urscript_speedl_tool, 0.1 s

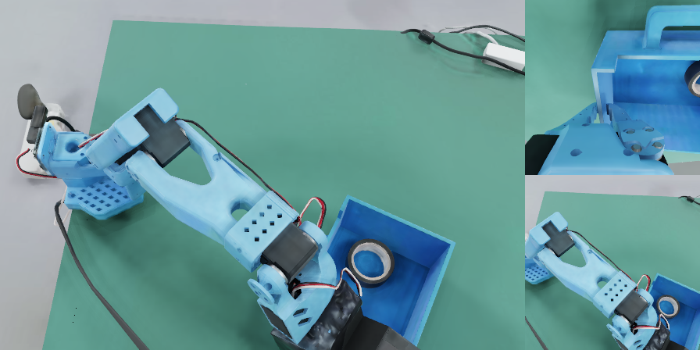R 69 513 99, 28 92 -26, 50 9 86, 6. Camera 583, 0 88 48, 100 0 0

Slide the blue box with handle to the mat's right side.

speedl(in_tool([0.009, -0.010, 0.016, 0.02, -0.04, 0.02]), a=5)
rq_move(255)
